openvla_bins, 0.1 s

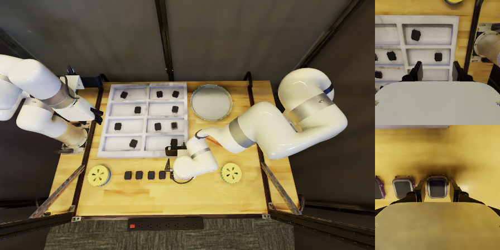R -11 250 837, 1 37 93, 100 -1 0, 45. L -385 -17 665, 0 38 93, -100 2 -1, 54. Camera 886, 0 -37 -93

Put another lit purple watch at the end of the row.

127 124 119 128 128 128 131 128 128 128 128 128 128 155
